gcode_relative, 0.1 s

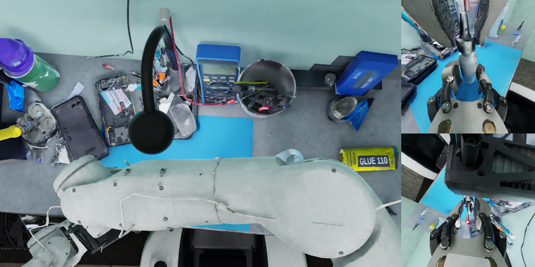R 262 182 112, 0 0 -100, 71 70 0, 24. L 263 176 40, 59 -80 -9, -80 -60 1, 33. Camera 290 1 890, 11 6 -99, 1 -100 -6

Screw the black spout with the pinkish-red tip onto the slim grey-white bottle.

T1 G91 G1 X-0.1 Y0.2 Z-2.0 A0.0 B-0.1 C-5.6 S17.7
T2 G91 G1 X0.4 Y0.2 Z-0.1 A0.0 B0.0 C0.0 S0.0
